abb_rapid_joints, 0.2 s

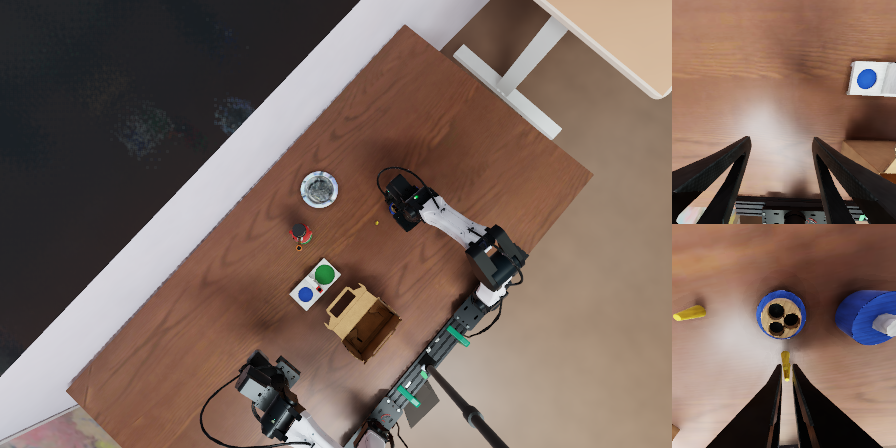R joints -7 111 69 -50 0 0, 328 -296 34, -2 -1 -100, -13 -99 1, 12. L joints 5 89 78 -64 1 6, 328 284 183, 25 1 -97, -1 -100 -1, 61. Camera 358 -5 1345, 10 -9 -99, -75 -66 -1
T_ROB_R: MoveAbsJ [-6.8,110.9,69.1,-49.7,-0.1,-0.3], vmax, fine, tool0;
T_ROB_R: g_MoveTo 12.2;
T_ROB_L: MoveAbsJ [5.4,89.1,78.1,-64.3,1.2,6.4], vmax, fine, tool0;
T_ROB_L: g_MoveTo 61.5;

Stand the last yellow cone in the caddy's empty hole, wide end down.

T_ROB_R: MoveAbsJ [-6.9,110.5,69.4,-50.1,-0.6,-0.5], vmax, fine, tool0;
T_ROB_R: g_MoveTo 21.8;
T_ROB_L: g_MoveTo 60.7;
